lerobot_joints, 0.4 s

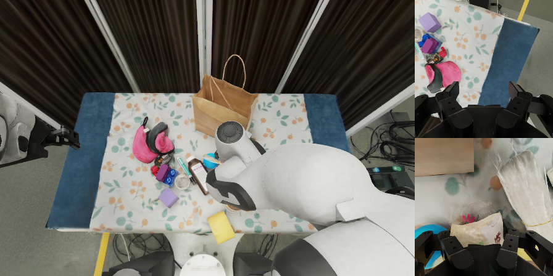R joints 12 15 5 -144 -18 157 20, 431 -119 35, 0 -11 -99, -51 -85 9, 53. L joints 6 -24 12 -140 5 117 134, 398 379 310, 0 0 -100, -27 96 0, 80. Camera 195 -40 882, 39 2 -92, 1 -100 -2
{"right_j1.pos": 12.1, "right_j2.pos": 15.0, "right_j3.pos": 5.1, "right_j4.pos": -144.5, "right_j5.pos": -18.4, "right_j6.pos": 156.8, "right_j7.pos": 19.6, "right_grip.pos": 62, "left_j1.pos": 5.6, "left_j2.pos": -23.9, "left_j3.pos": 11.6, "left_j4.pos": -140.2, "left_j5.pos": 5.0, "left_j6.pos": 116.8, "left_j7.pos": 133.6, "left_grip.pos": 94}

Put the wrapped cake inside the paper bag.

{"right_j1.pos": 11.0, "right_j2.pos": 12.9, "right_j3.pos": 6.4, "right_j4.pos": -144.6, "right_j5.pos": -17.0, "right_j6.pos": 154.8, "right_j7.pos": 18.3, "right_grip.pos": 62, "left_j1.pos": 5.6, "left_j2.pos": -23.9, "left_j3.pos": 11.6, "left_j4.pos": -140.2, "left_j5.pos": 5.0, "left_j6.pos": 116.8, "left_j7.pos": 133.6, "left_grip.pos": 94}
